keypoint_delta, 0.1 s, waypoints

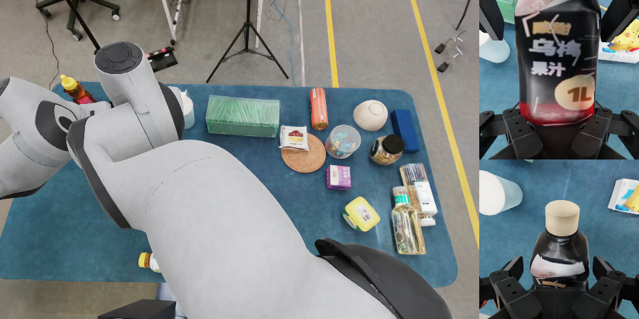R -228 630 318, -15 98 9, 23 12 -97, 85. L -293 686 304, 40 91 7, 18 -1 -98, 62. Camera 839, 1 93 37, 100 -1 0

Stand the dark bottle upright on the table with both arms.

R515449495501501502502499492 L497498503491502538505502462
